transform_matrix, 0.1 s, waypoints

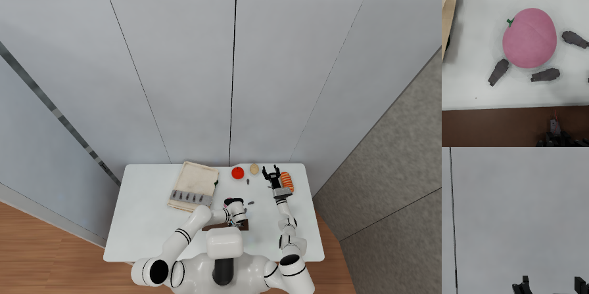R 575 -267 182, 98 20 3, 20 -98 -9, 62. L 289 -66 18, 11 0 -99, 1 -100 0, 13. Camera -83 1 1403, 55 1 -84, 0 -100 -1
right matrix: -0.014 0.205 0.979 0.575 -0.092 -0.975 0.202 -0.267 0.996 -0.087 0.033 0.182; gripper: 0.062
left matrix: 0.993 0.010 0.114 0.289 0.009 -1.000 0.003 -0.066 0.114 -0.002 -0.993 0.018; gripper: 0.013

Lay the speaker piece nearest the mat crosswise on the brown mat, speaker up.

left matrix: 0.995 0.000 0.105 0.288 0.000 -1.000 -0.003 -0.066 0.105 0.003 -0.994 0.018; gripper: 0.000
